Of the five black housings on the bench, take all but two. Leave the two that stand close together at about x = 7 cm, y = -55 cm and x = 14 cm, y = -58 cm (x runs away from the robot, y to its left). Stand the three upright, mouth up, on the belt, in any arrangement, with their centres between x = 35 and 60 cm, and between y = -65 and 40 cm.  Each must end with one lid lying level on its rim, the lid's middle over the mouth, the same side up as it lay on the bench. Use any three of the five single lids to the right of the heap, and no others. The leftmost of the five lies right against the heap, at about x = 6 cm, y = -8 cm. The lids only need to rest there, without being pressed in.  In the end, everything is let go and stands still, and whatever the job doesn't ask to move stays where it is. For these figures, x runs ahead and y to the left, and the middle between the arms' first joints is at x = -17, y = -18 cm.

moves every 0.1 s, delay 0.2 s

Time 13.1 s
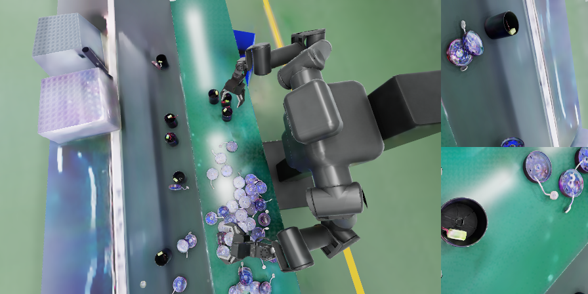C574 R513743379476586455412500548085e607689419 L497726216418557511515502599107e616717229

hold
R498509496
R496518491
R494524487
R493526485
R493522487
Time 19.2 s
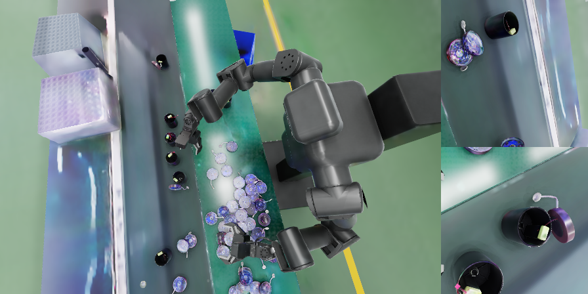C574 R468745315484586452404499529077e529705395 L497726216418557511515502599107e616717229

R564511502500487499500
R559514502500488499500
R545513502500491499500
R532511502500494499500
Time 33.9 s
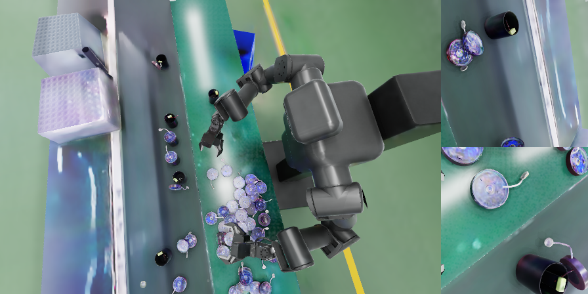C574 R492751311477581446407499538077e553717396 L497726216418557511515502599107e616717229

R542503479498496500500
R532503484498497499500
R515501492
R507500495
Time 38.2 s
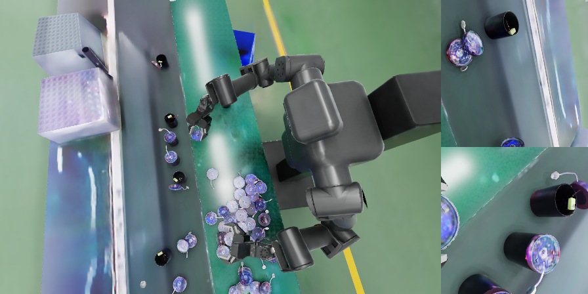C574 R465746340466579449418501557060e552713403 L497726216418557511515502599107e616717229

R455496551500507501490
R458498548500507500490
R460498545500507500490
R470498532500505500490
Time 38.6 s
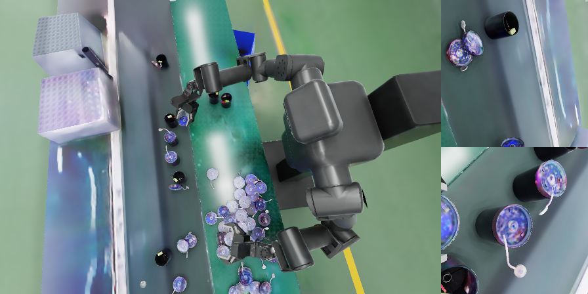C574 R447746360460579453424500565060e546708407 L497726216418557511515502599107e616717229

R479498524500504500490
R489498511
R496499504
hold
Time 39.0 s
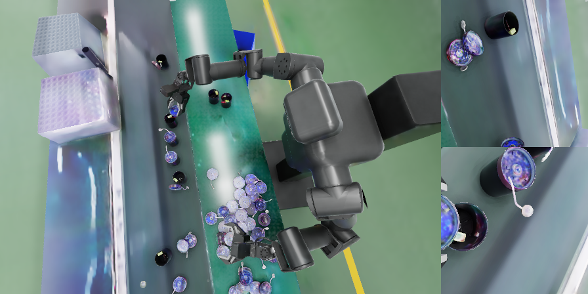C574 R438745370458579455428501569060e541705408 L497726216418557511515502599107e616717229

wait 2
R495499494
R490500489
R485502482
R482504480
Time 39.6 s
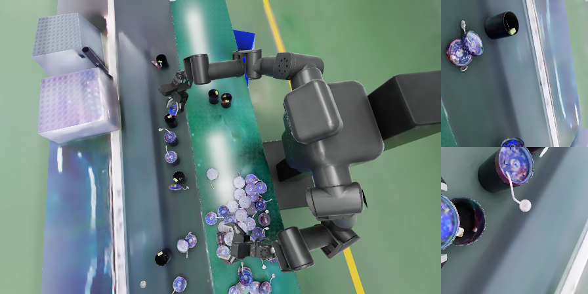C574 R436745368458579455427501569060e538704406 L497726216418557511515502599107e616717229

R486508484
R491511489
R496511495
R498508497
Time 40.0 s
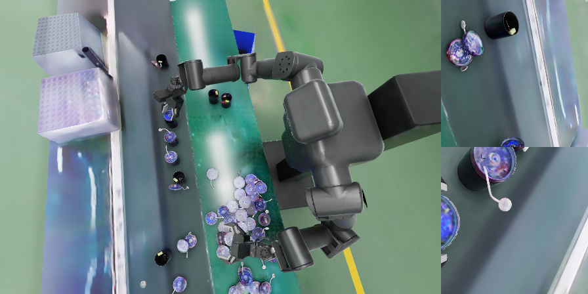C574 R431748363458579455427501569060e534705402 L497726216418557511515502599107e616717229

R499504499501500501518
R500502499501500501518
R501502498500500500514
R501503499
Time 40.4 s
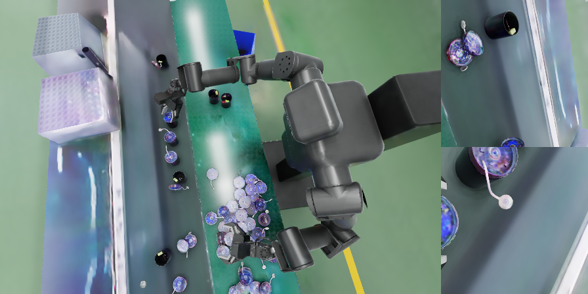C574 R430750362457579455427500569074e533705400 L497726216418557511515502599107e616717229

R501502499
hold
hold
hold
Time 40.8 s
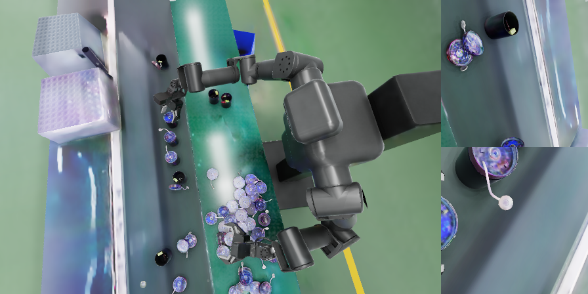C574 R430750362458579455427500569077e534705402 L497726216418557511515502599107e616717229

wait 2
R505490506
R510480511
R516466521
R521458525
R517463523
R513473517
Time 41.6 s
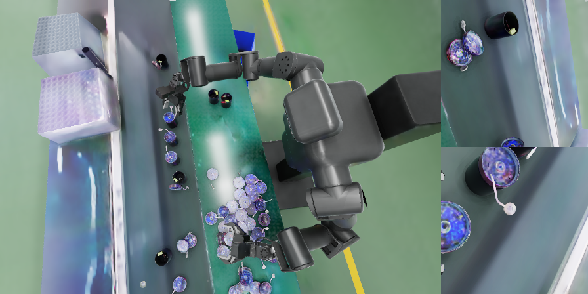C574 R437738368458579455428501569077e537703407 L497726216418557511515502599107e616717229

R508487508
R502495504
hold
hold
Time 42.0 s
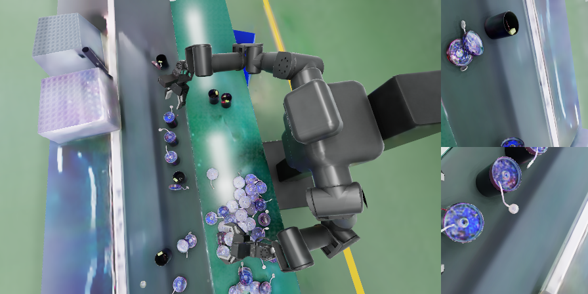C574 R440732372457579455428500569077e540700412 L497726216418557511515502599107e616717229

hold
hold
hold
hold
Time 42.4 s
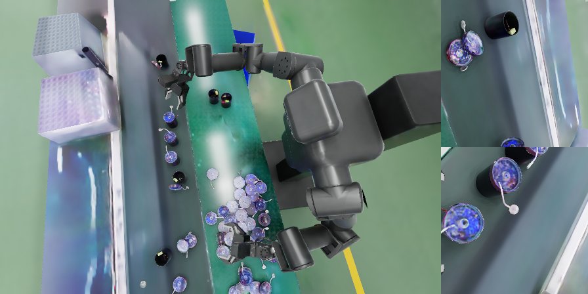C574 R440731372458579455427500569077e540700412 L497726216418557511515502599107e616717229

hold
hold
hold
hold
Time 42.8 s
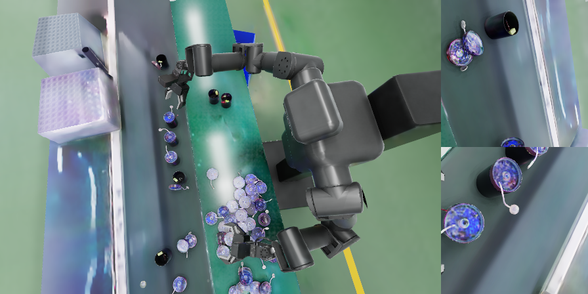C574 R440731372458579455427500569077e540700412 L497726216418557511515502599107e616717229

hold
hold
hold
hold
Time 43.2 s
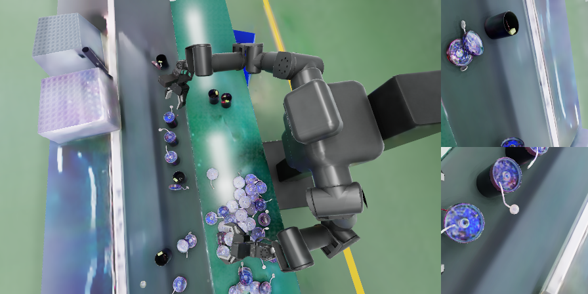C574 R440731373458579455428500569077e540700412 L497726216418557511515502599107e616717229

done
